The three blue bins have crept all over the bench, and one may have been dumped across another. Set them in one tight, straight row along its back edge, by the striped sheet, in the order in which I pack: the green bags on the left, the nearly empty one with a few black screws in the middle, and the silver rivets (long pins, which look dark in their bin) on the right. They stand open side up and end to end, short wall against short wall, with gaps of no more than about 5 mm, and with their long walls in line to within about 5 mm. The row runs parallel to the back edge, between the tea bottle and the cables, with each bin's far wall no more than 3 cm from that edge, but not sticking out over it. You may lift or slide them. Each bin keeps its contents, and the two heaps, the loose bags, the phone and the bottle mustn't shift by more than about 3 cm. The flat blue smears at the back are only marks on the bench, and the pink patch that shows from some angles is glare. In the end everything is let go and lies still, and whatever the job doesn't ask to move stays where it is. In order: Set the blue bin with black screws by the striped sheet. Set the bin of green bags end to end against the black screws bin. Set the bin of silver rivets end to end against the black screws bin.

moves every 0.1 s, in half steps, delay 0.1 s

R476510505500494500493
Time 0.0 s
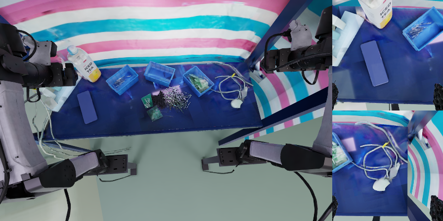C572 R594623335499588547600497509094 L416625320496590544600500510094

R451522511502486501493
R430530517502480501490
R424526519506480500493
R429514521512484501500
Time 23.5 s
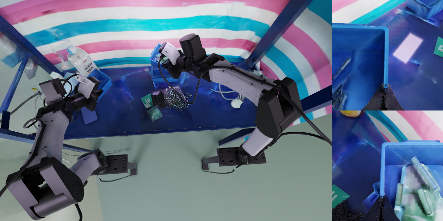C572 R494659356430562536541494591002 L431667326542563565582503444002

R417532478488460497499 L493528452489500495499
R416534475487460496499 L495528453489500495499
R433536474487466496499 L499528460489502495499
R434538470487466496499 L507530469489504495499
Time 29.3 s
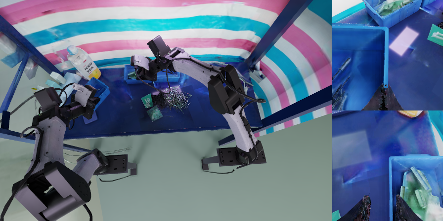C572 R466676353423564497495500600028 L429670319543565563583498444002

R536456498499524498500
R549474496497528497500
R548466506502530501500
R549466512505530504500 L526500510500506500499
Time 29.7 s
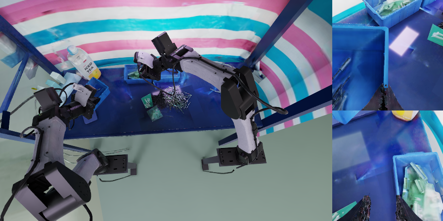C572 R473669349425566502504502600028 L429670319543565563583498444002

R549468518509530505500 L553500518500512500499
R547474524508528507500 L576500526499518502499
R543478525509528505500 L577504529497516503499
R536480525510524507500 L564508531497510503499
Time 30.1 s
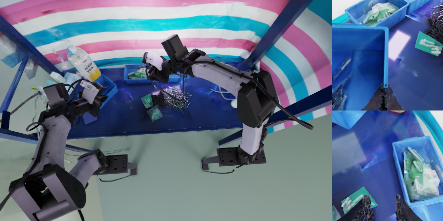C572 R483665346427567511517503598028 L441669321552564557575497434002

R537480523511524505500 L559506534498506506499
R541478523511524505500 L560502538500506506499
R543476523511526505500 L565498542502508507499
R528478527510522507500 L539498537502502507499
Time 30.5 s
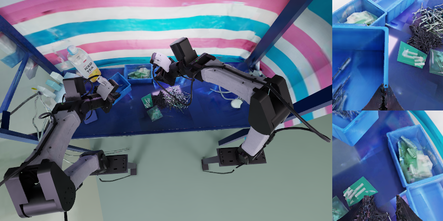C572 R490663344428567517525503597028 L452670324557565550569495428002

R530478525510522507500 L537500536504502507499
R535480523509524505500 L548500537504504507499
R549482518509526505500 L563500541504508507499
R533480524509522505500 L544500534504504507499
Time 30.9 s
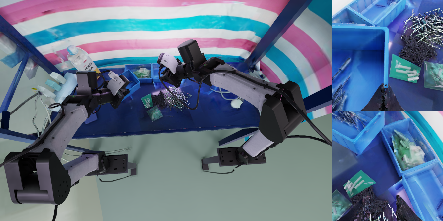C572 R497662343430567523533502594028 L462670328561565545563495423002

R533478524511522505500 L541498537505504506499
R537480523509522505500 L549500537505504506499
R551484517507526504500 L567500542504510507499
R535482523509522505500 L549500531507506506499
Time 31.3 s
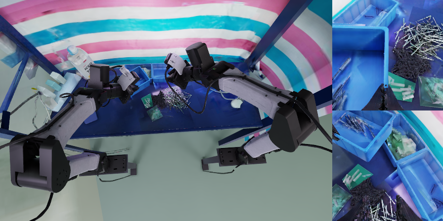C572 R504660342432567529540502591028 L472670332564565540557494418002

R535482523509522505500 L546500534507504506499
R538484521508522502500 L550502535507506506499
R551484517508526502500 L566502544504510507499
R538482521508522502500 L551500534507508506499
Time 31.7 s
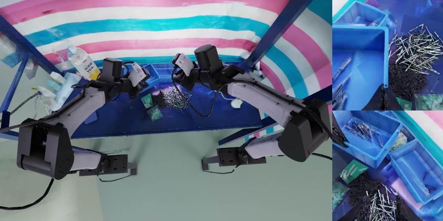C572 R512657341434566536549501587028 L485670337567566534549495413002

R539486518508522502500 L549500533507506506499
R546492515504524501500 L551504532504506507499
R557494511502526499500 L570506539504510507499
R541490516504522499500 L551510525502508507499
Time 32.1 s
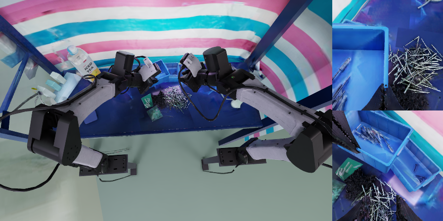C572 R517655340436565542555500584028 L493668341570565531543496410002

R544492513502522499500 L547512524500508508499
R552500509501524498500 L551514525500508508499
R563504506499526498500 L566514532500512508499
R570496504499530498500 L575518522499516510499
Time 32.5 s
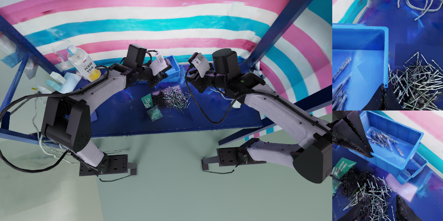C572 R525652339440563549563500578028 L506667348573563527536498407002

R572492502499530498500 L574520519497518510499
R566498503499528496500 L558522515497514510499
R570500502497530495500 L558522515497516510499
R577500500497532495500 L563522512495518511499
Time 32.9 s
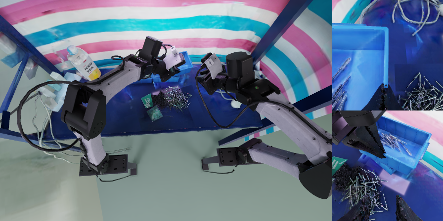C572 R534649337445562555570499571028 L517667352574564522529499404002

R564504502495528496500 L550522506495516509499
R571500500497528497500 L549524502495518509499
R577500500495530496500 L549528498493518510499
R562504501495526494500 L537526501495514509499
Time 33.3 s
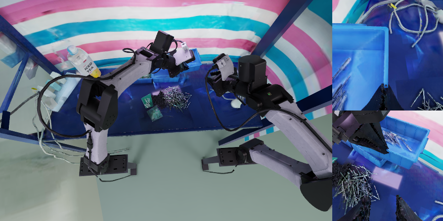C572 R544647335451562562578499562028 L527666356575564517522499402002

R567500499497528495500 L538528497495514511499
R574502497495530496500 L540530493493516510499
R565504500495526496500 L532528497493512508499
R569500499495526496500 L531536494493514508499
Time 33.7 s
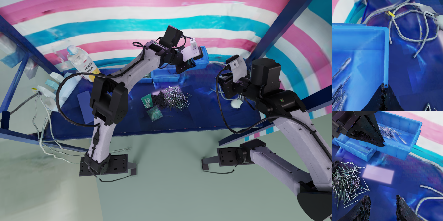C572 R555644333460562567585499552028 L535666360576564513516500401002

R572500496495528496500 L529544492493514510499
R561500499497524497500 L524540495493512510499
R559494497497522495500 L515568490493510510499
R562494495497522495500 L506594485493508510499
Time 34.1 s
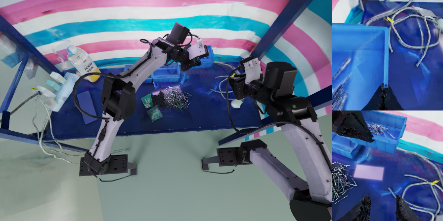C572 R564643332468562571591499542028 L540667362576564509511500401002

R563496500497522495500 L503596488493506508499
R568486497499522496500 L498608491496504507499
R568482495499522496500 L496606493498504506499
R552482499499516498500 L495584494501504504499
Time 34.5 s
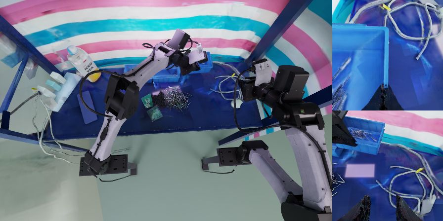C572 R575643329479564574596499528028 L540677360574567506510497401002

R542474500502512499500 L494570498
R537468502505508497500 L492560500
R541466504505510497500 L488558499
R527466506505504497500 L490552497
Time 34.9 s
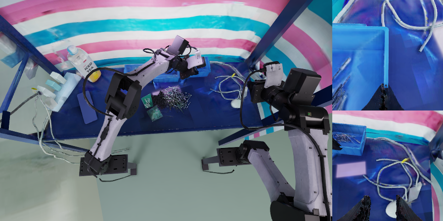C572 R584643327487566574598499518028 L540685360574567505510497401002

R521470508505502497500 L488544497
R519472508505502497500 L484538497
R521472508505502497500 L481540494
R521470508507502498500 L478536498
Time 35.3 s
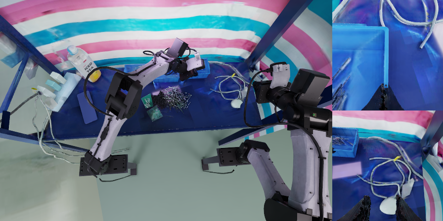C572 R588642326491566574599499513028 L540687359574567505509497400002

R518468509507502498500 L477528500
R516470511507500498500 L479524502
R516470511507500498500 L477522500
R513472512507500498500 L481516501
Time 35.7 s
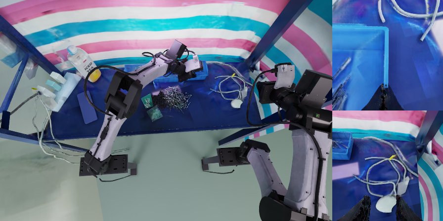C572 R591641325493566575599499510028 L538690359574567504509496400002

R509472513505498497500 L484514499
R502472513505496497500 L487510500
R502472513507498498500 L487510500
R502476513507498498500 L487510500
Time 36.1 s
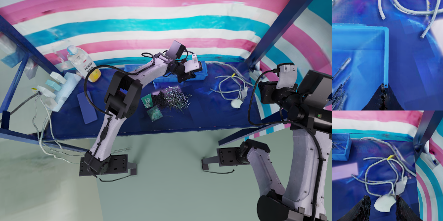C572 R592641325493566575600499509028 L538691359574567504508496400002

R504478516505498497500 L487510500
R504478514505498497500 L487506500
R503484511 L490504499
R502496509 L492504500
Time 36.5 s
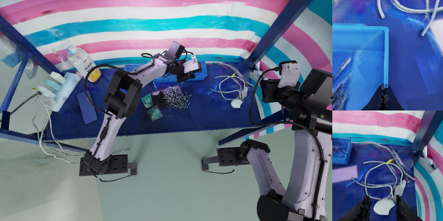C572 R592637326494564577599498510028 L537691359575566504507497400002

R502504507 L492502500
R502502507 L492502500
R501498504 L492502498
R501496504 L492502498
